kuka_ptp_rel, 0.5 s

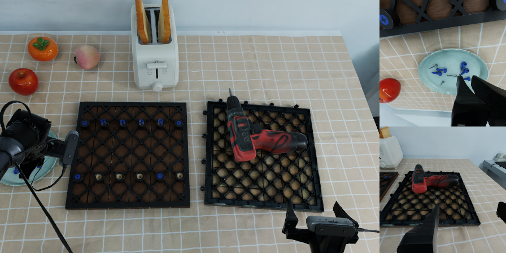R joints -3 0 1 -15 26 11, 168 -331 135, 91 -15 -38, -14 -99 6, 100. L joints -5 101 -62 22 50 79, 347 323 74, 16 29 -94, -98 19 -10, 18. Camera -3 13 863, 47 -9 -88, -7 -100 7

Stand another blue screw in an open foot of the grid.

L: PTP_REL {A1 -0.45, A2 2.06, A3 0.58, A4 1.90, A5 -0.71, A6 -0.21}
L: GRIP(18.8)
